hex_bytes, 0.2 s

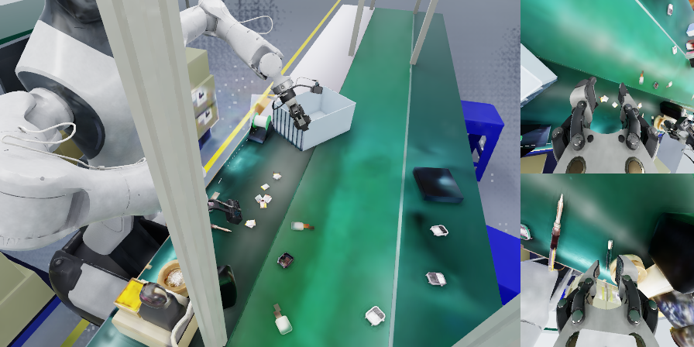R -164 720 496, 3 100 2, 25 1 -97, 28. L 163 609 924, 51 76 -39, -5 -43 -90, 37. Camera 803, 0 67 74, 100 0 0

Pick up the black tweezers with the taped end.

7FF7FC87E7F87DA84FC5B800800800800800800AED
